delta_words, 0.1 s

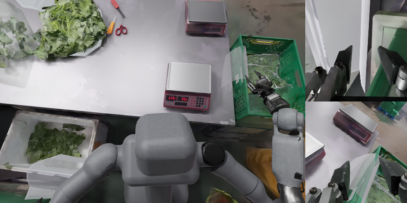R 521 767 422, -11 39 91, 75 -57 34, 44. L -689 1202 -253, -18 86 47, -12 46 -88, 37. Camera 1075, 1 94 33, 100 -1 0

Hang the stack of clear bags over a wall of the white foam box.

R right 0 tipaway 0 open 1 L right 47 up 15 away 3 cw 1 close 6
